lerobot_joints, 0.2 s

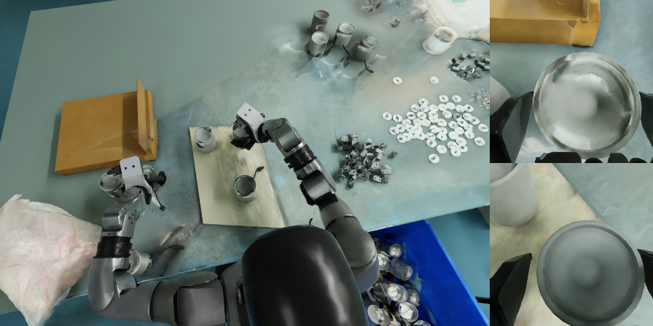R joints -68 -13 16 34 9 57 34, 426 -11 55, 50 52 -69, 71 -70 -2, 81. L joints -24 73 -12 0 -85 45 18, 339 283 41, 71 -1 -70, 1 -100 2, 80. Camera 30 54 712, 40 -8 -91, -20 -98 0
{"right_j1.pos": -67.6, "right_j2.pos": -13.1, "right_j3.pos": 16.3, "right_j4.pos": 34.1, "right_j5.pos": 8.7, "right_j6.pos": 57.0, "right_j7.pos": 33.7, "right_grip.pos": 99, "left_j1.pos": -23.6, "left_j2.pos": 73.0, "left_j3.pos": -11.9, "left_j4.pos": -0.2, "left_j5.pos": -85.2, "left_j6.pos": 44.5, "left_j7.pos": 17.7, "left_grip.pos": 98}

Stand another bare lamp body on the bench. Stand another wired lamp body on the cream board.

{"right_j1.pos": -67.5, "right_j2.pos": -12.9, "right_j3.pos": 16.5, "right_j4.pos": 33.9, "right_j5.pos": 8.7, "right_j6.pos": 56.8, "right_j7.pos": 33.7, "right_grip.pos": 100, "left_j1.pos": -24.1, "left_j2.pos": 73.5, "left_j3.pos": -11.4, "left_j4.pos": -0.2, "left_j5.pos": -85.2, "left_j6.pos": 44.5, "left_j7.pos": 17.5, "left_grip.pos": 100}
